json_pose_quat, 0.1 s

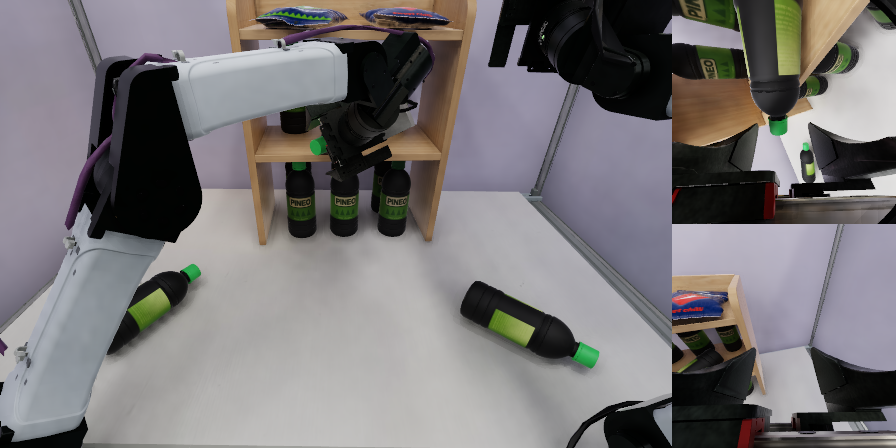R 403 -278 420, 96 -24 16, -24 -97 2, 87. L 444 30 247, 83 23 -51, -38 -43 -81, 79. Camera -137 7 459, 84 0 -54, 0 -100 1
{"right": {"position": [0.403, -0.278, 0.420], "rotation": [0.100, 0.646, -0.072, 0.753], "gripper": 0.087}, "left": {"position": [0.444, 0.030, 0.247], "rotation": [0.340, -0.767, 0.409, -0.359], "gripper": 0.079}}

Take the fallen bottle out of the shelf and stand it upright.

{"right": {"rotation": [0.100, 0.647, -0.071, 0.753]}, "left": {"position": [0.418, 0.023, 0.269], "rotation": [0.266, -0.783, 0.410, -0.385]}}
